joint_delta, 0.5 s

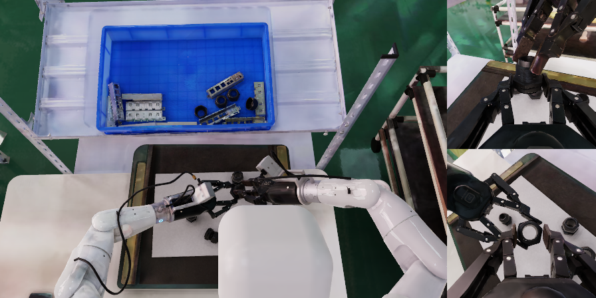R joints 83 -48 -74 71 -65 -47 50, 478 -26 244, 26 70 -66, 78 -55 -29, 36. L joints -60 59 50 -43 44 57 23, 475 -15 214, 37 -86 -35, -93 -37 -6, 40. Camera 69 30 1441, 41 0 -91, 0 -100 0

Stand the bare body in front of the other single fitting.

R499500500499500500499464 L509473495479493509496522
